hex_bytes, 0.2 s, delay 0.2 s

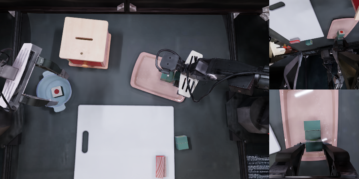R 186 687 143, -19 98 7, 34 0 94, 36. L -177 493 69, 58 80 -17, 29 -1 96, 59. Camera 728, 4 99 14, 100 -4 0

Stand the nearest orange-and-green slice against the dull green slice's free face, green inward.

800800800800800800FFF800800800800800800000
